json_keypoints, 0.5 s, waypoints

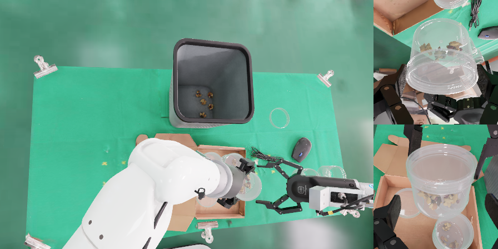R 390 -140 208, 13 84 -53, 99 -6 16, 97. L 391 -101 219, -15 -62 -77, 83 -50 24, 83. Camera 459 197 850, 16 -22 -96, -6 -98 21
{"right": {"points": [373.6, -240.1, 271.8, 331.8, -136.3, 198.8, 447.5, -143.0, 217.4]}, "left": {"points": [408.5, -26.9, 311.6, 433.2, -127.0, 231.6, 347.8, -75.6, 206.8]}}

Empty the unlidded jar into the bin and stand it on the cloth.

{"right": {"points": [376.9, -206.0, 249.5, 352.2, -103.0, 179.9, 432.9, -107.5, 192.6]}, "left": {"points": [408.6, -27.0, 311.4, 430.4, -125.5, 230.6, 350.4, -77.1, 207.4]}}
